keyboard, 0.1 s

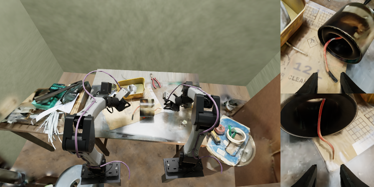R 168 854 491, -69 72 9, 16 3 99, 27. L -81 798 475, 65 70 31, 62 -25 -74, 27. Camera 933, 0 82 57, 100 0 0

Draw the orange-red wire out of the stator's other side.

R> d1 r2
